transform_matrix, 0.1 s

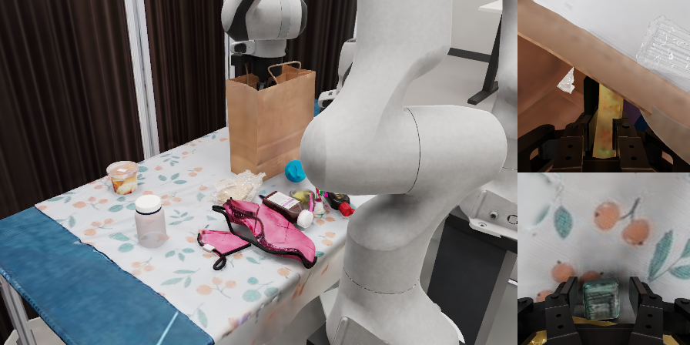R 382 -220 21, 0 0 -100, 52 -86 0, 46. L 525 -45 160, -3 7 -100, 49 -87 -7, 13. Camera -241 750 616, 61 -62 -49, -71 -71 1
right matrix: 0.856 0.517 0.002 0.382 0.517 -0.856 -0.001 -0.220 0.001 0.002 -1.000 0.021; gripper: 0.046
left matrix: 0.871 0.490 -0.034 0.525 0.491 -0.869 0.065 -0.045 0.003 -0.073 -0.997 0.160; gripper: 0.013

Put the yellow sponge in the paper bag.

right matrix: 0.856 0.517 0.002 0.382 0.517 -0.856 -0.002 -0.220 0.000 0.002 -1.000 0.021
left matrix: 0.875 0.484 -0.033 0.527 0.485 -0.871 0.075 -0.043 0.007 -0.082 -0.997 0.148; gripper: 0.000
